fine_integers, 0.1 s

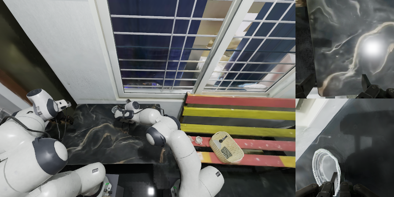R 628 267 27, 30 53 -79, -39 -69 -61, 10. L 357 587 246, 0 -1 -100, 1 -100 1, 87. Camera -47 -20 1081, 64 0 -77, 4 -100 3
62752,26692,2693,-24138,6330,-2161,1015,35666,58748,24575,31342,174,10,8744

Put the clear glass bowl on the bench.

62278,25234,4787,-24206,5757,-1940,0,35667,58763,24580,31352,152,-11,8768
